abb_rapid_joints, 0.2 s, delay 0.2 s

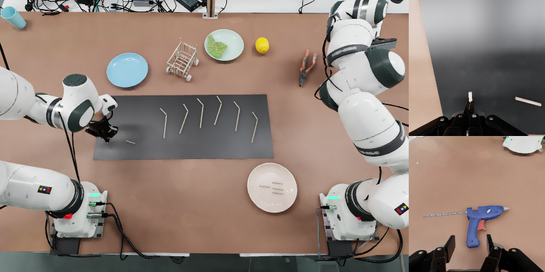R joints -145 -73 112 -77 37 76 133, 527 -657 93, -66 -15 -74, -22 98 0, 54. L joints -10 -5 -7 -170 -1 153 -15, 254 455 33, -19 6 -98, -2 -100 -5, 3. Camera -105 33 1017, 36 0 -93, 1 -100 0
T_ROB_R: MoveAbsJ [-145.1,-73.1,112.0,-76.9,36.8,76.4,132.8], vmax, fine, tool0;
T_ROB_R: g_MoveTo 54.4;
T_ROB_L: MoveAbsJ [-10.2,-4.5,-7.2,-169.9,-1.5,153.3,-15.0], vmax, fine, tool0;
T_ROB_L: g_MoveTo 3.2;

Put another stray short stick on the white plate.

T_ROB_R: g_MoveTo 53.9;
T_ROB_L: MoveAbsJ [-18.5,-19.0,-11.9,-170.3,-7.7,140.9,-15.4], vmax, fine, tool0;
T_ROB_L: g_MoveTo 0.2;
